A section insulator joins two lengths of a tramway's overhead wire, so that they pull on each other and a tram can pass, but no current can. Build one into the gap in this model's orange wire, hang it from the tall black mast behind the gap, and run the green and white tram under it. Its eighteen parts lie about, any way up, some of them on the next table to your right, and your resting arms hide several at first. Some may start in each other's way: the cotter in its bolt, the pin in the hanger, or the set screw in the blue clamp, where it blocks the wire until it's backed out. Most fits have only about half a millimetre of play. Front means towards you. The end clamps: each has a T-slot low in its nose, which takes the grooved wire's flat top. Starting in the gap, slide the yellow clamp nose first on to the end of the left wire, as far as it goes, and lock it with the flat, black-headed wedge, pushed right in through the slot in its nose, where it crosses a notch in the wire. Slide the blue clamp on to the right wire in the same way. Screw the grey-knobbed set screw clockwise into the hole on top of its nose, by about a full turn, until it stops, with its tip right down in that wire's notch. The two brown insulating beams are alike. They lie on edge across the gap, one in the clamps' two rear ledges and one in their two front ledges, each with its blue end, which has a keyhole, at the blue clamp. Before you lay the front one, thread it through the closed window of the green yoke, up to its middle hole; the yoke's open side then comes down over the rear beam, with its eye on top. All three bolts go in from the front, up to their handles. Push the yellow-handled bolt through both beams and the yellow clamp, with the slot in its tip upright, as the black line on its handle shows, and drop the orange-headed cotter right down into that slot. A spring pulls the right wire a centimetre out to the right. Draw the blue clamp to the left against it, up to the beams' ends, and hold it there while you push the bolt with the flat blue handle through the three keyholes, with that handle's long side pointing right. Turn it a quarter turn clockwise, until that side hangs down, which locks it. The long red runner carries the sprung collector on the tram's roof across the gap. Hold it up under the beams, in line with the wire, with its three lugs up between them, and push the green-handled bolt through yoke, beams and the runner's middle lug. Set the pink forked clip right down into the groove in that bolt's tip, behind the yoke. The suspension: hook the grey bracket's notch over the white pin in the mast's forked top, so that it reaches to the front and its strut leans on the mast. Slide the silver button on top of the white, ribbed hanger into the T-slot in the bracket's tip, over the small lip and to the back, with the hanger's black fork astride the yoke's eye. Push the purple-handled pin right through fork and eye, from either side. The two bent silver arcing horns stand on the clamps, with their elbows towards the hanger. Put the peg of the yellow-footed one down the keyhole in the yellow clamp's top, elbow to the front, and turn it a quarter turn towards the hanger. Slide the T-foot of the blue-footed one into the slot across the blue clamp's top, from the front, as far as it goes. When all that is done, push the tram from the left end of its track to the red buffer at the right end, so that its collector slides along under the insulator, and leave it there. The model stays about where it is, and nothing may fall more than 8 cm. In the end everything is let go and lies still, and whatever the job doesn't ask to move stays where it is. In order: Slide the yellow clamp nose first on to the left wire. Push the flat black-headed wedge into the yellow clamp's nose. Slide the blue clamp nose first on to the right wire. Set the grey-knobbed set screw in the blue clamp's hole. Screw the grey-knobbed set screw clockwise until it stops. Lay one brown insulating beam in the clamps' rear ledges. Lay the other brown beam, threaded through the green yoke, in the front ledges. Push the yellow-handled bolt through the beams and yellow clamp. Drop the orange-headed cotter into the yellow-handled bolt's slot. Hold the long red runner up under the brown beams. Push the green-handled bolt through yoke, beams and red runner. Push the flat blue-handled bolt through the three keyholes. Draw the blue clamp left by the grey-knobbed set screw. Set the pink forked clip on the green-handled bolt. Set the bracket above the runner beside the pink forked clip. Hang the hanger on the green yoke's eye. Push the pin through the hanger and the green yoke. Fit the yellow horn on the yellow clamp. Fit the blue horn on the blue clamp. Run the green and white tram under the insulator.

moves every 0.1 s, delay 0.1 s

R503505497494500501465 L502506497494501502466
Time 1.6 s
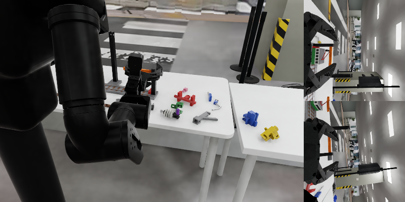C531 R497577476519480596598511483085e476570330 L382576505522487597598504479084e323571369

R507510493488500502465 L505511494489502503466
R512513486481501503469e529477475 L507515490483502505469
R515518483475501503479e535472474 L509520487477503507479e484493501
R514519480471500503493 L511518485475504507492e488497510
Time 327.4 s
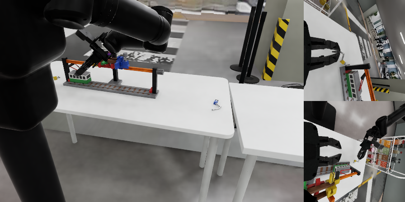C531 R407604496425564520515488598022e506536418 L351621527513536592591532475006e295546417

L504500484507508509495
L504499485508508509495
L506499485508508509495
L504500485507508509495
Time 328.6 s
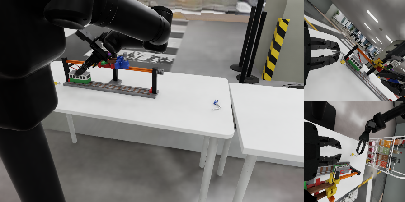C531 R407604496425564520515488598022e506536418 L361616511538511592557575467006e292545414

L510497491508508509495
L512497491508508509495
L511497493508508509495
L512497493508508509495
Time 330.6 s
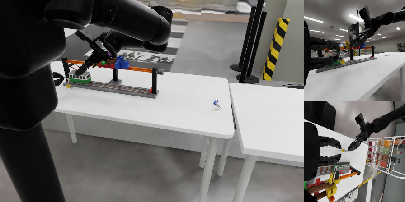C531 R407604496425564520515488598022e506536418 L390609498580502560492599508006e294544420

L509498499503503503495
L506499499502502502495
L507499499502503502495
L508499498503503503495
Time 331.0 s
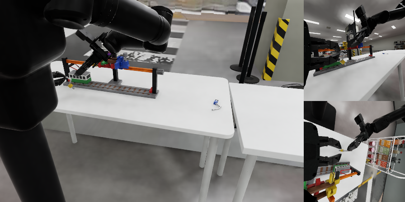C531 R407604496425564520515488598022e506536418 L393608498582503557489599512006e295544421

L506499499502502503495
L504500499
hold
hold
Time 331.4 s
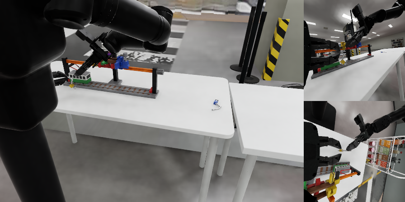C531 R407604496425564520515488598022e505537418 L394608498583504556486598513006e295543422

hold
R494504501499499500500
R489509501
R487511500498499500500
R490511500
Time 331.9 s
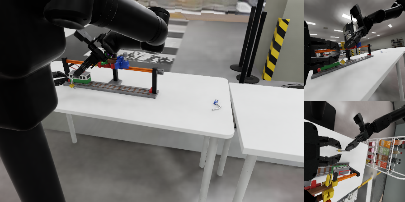C531 R403606497425564518514489598022e502538420 L394608498583504556486598513006e295543422

R492507500
R494507500
R495506502
R495506502
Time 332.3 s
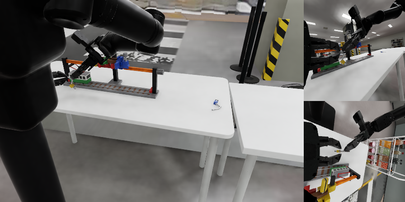C531 R400609497425564517514490598022e499539421 L394608498583504556486598513006e295543422

R497503501
R497503500
R496504501
R495505501
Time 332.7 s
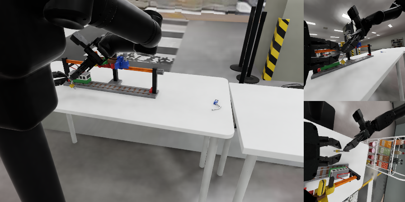C531 R398610497425564517514490598022e498540422 L394608498583504556486598513006e295543422

R498503501500500500478
R500502500500500500478
R501501500500500500485
R501501500500500500495
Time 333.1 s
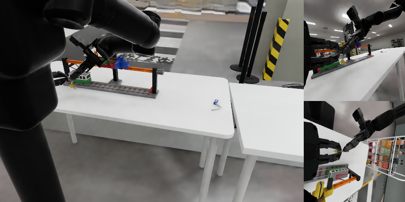C531 R398611498425564517514490598006e497540422 L394608498583504556486598513006e295543422

R501500500500500500495
R501500500500500500495
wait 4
L500500500500500500517
L500500500500500500517
L500500500500500500514
L500500500500500500507
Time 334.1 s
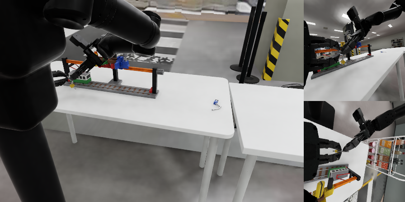C531 R398611498425564517514490598006e497540422 L394608498583504556486598514019e295543422

hold
hold
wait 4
L492500495
L484500490
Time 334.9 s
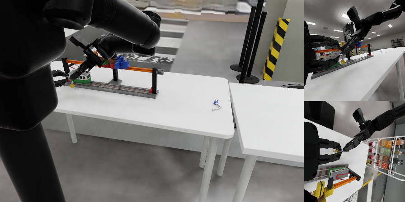C531 R398611498425564517514490598006e497540422 L394607497583503556487598514021e294542421

L477501486
L476501484
L475494495499498500500
L475488506497497499500
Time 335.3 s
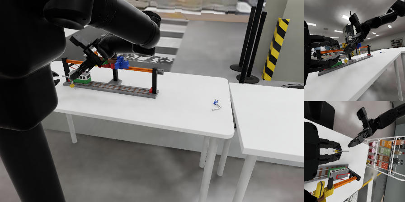C531 R398611498425564517514490598006e497540422 L384606493582504556486598513021e290537419

L477476527494494497500
L479468545492492497500
R501491502501503501495 L490463558488492496500
R503482504502507502495 L499464562484491496500
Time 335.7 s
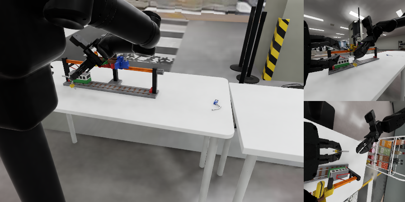C531 R398610498425563519516489598006e498540421 L376597508576510564490599496021e288531420

R506470508505512505495 L512468564483493496500
R507463509506516506495 L522473564481494495500
R509460509507518507495 L531479563480495496500
R508457509508519508495 L536483562481495496500
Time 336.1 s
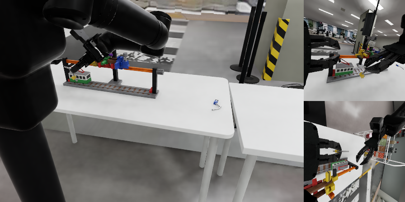C531 R402597502427555541538483591006e505540415 L385589533571528565497593464021e294532430

R509461509508521508495 L539487557484495496500
R509463509508521508495 L539492553485494497500
R509467509507520508495 L532495543488494498500
R511470510507521507495 L528496535491495498500
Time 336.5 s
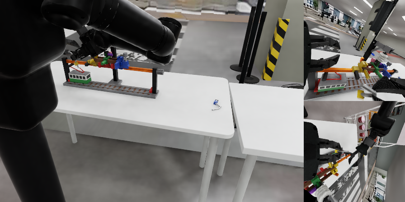C531 R406582508439541568567480572006e509544409 L402587553569539561504583444021e310537443

R511474510508521507495 L518500525494495499500
R508477508508520508495 L513500518497496499500
R509482508507521509495 L504501510
R509485509507521508495 L499500504
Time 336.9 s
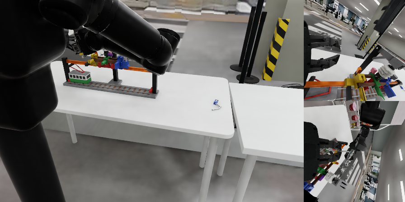C531 R412572512462527588588481544006e505551405 L409587560567541562508579439021e319539449

R510489510508521508495 L497500502
R511492511508521508495 L497500502
R512499510507522508495e469519500 L498500501
R511501510507522508495 L498500501
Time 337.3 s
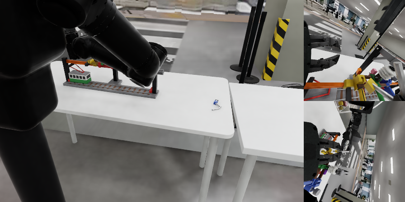C531 R417567517490512599599488511006e493560404 L409587560566542562508579439021e320539449

R509506509506520507495 L498500501
R510509509506519506495
R510510508505516505495
R508511506503513505495
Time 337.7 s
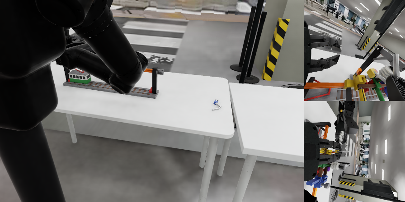C531 R421569521516503599599498484006e480566405 L408587560566542562508579439021e320539449

R507509505502510503494
R505508504502507502494e487498507
R505505502501504501494e496497506
R501501501
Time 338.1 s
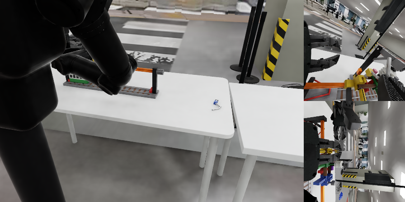C531 R423572522526501597597502474006e473567406 L408587560566542562508579439021e320539449

hold
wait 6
R500502499501500500494
R499505499
R499507498
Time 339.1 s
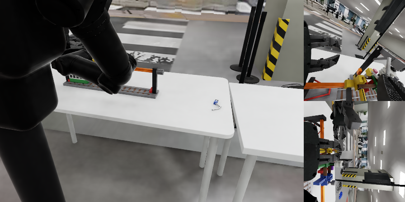C531 R423572522527500596596502473006e473567406 L408587560566542562508579439021e320539449

R498507498501500500494
R499506499
R499506499e501498503
R499504500e502497504
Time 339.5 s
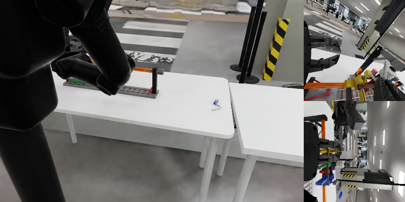C531 R422575522527500596596503473006e472567406 L408587560566542562508579439021e320539449

R500503501
R501504500
R500504500
R500503500
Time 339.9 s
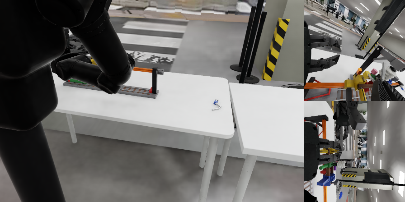C531 R422576522527499596596503473006e472566407 L408587560566542562508579439021e320539449

R500502500
hold
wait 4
R500501500499501500495
R499502501
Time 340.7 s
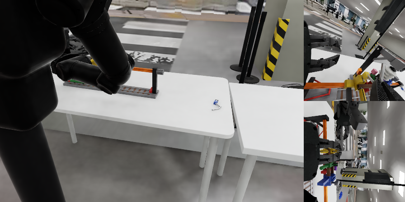C531 R422576522527499596596502473006e471567406 L408587560566542562508579439021e320539449

R499504501
R500505501
R499506500
R499505500
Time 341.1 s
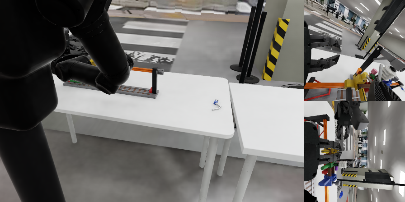C531 R422578522528500596596503472006e471566407 L408587560566542562508579439021e320539449

R499504500e501497504
Re502497504
hold
hold
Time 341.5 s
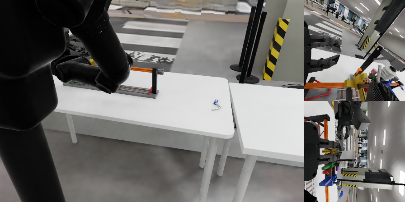C531 R422578522528500596596503472006e471566407 L408587560566542562508579439021e320539449

hold
R500501500499500500514 L501494495496502498486
R500501500499500500510 L503488489491503495486
R500501500499500499507 L505478482487505490490
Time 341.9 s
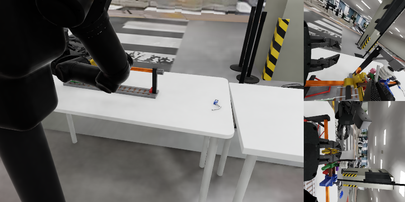C531 R422579522528501596596502472013e471566407 L408586558569544558509574433011e318538449

R500499500 L508475475483506487500
R498498491 L507476470480507484500
R497499482 L509479464478508481500
R502502477498498496516 L508486462478507479500
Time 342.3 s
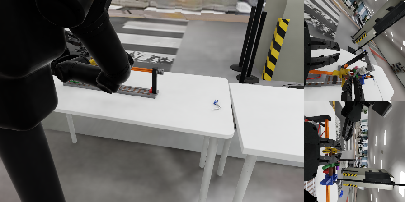C531 R422578519528500596596502472014e475566406 L411576545584540537516547413006e315537447

R510504476497496493516 L508492461479507478500
R530507475494491486512 L508501461481505478500
R543510474491487479506 L506507464483503478500
R556509474490486475500 L506512467487502481500
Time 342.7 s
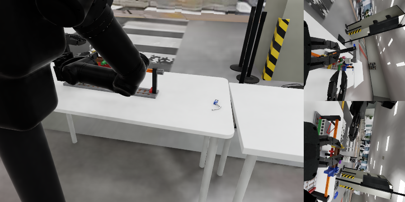C531 R433583509517505598597479484029e493562400 L415572530596517521519514403006e313543442

R557508474490484474500 L505514473489501485500
R561510475490484472500 L504513480492500489500
R562511475489484472500 L503511486495499492500
R562512477489484472500 L502506493498500496500
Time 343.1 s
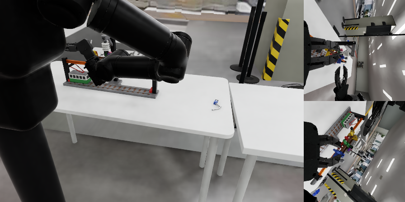C531 R458589498498519598581443513030e521543388 L416577521598503520520499402006e314549437

R564513478490485472500 L501503497
R566515480489485472500
R567516481489485472500
R569515483490486472500
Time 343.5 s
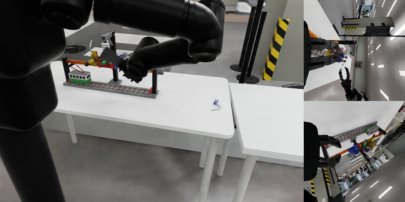C531 R484595490485538591545420540030e535524373 L416578521598502519520499402006e314551436

R569518484489486472500
R570518486489486472500
R572518488490487472500
R573519489490487472500
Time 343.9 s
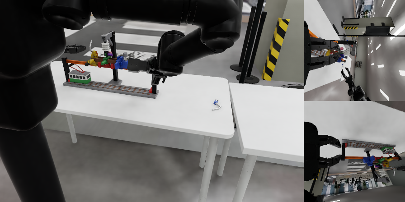C531 R511603483485558580500419559030e537515364 L416578521598502519519499402006e314551436

R572519490489486473500
R573518493489486473500
R574517496490487472500
R571518497490486472500
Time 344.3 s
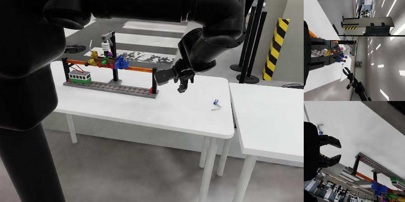C531 R539612478496575566455439566030e537514365 L416578521598502519519499402006e314551436

R570518497490486473500
R568517499491487475500
R564516500491488476500
R553515501492490480500
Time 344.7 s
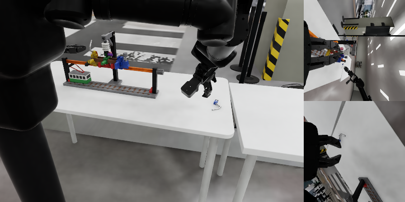C531 R567621476513582555424473559030e536518374 L416578521598502519519499402006e314551436

R544513502494492484500
R531509502496494488500
R522506502497496492500
R510502503499498497500
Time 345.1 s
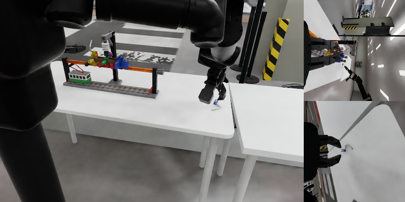C531 R580625476523583551415491553030e534520381 L416578521598502519519499402006e314551436

R503500502
hold
R499499502
R499499502
R499499502
R499499502
hold
R501506506 L504500500
R502513511 L507501501
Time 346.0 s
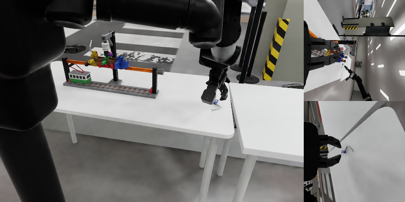C531 R581626478523582552415491552030e533522385 L417578521598502520520499402006e315551436

R504518510 L509500501501500500500
R506518508499500499500 L508501502
R507515506 L507500501501498501500
R506513504 L505500500501497501500
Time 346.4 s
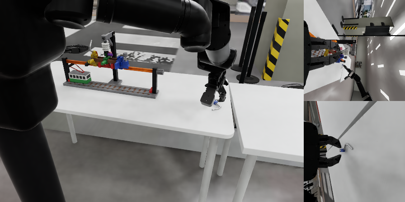C531 R582632483523582552415491552030e529527392 L420577522598502521521501402006e316552436

R506508500499500499469 L505501497500497500500
R504504498499500499469 L504503496500496500500
R502494497500501500478 L504503496500496501500
R500487498500500500485 L504502496500496501500
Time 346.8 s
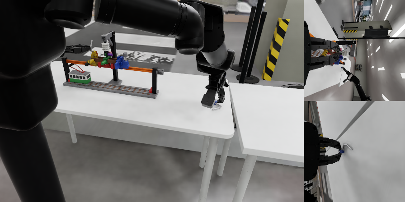C531 R583633483523583551415492552016e528528395 L422577521596502528528501404006e315552435

R501482500500500500485 L504501497
R500484502500500500485 L503502497499499500500
R500487501 L502502499
R501490500 L501503498499499500500
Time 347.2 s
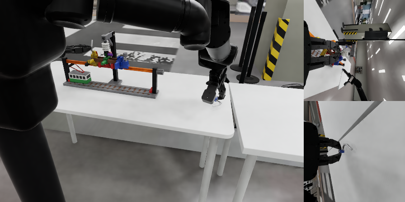C531 R583627483523583551415492552016e530525392 L423577521595501530530501405006e314552434

R501492500 L501502499
R501493500 L501502498
R502492500
R502492499 L500502499
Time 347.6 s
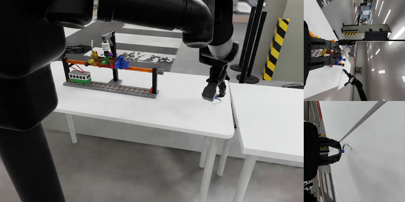C531 R583624483523583551415492552016e531523391 L423577521595501531531501405006e314553434

R501493500
R501496500
hold
R502500499
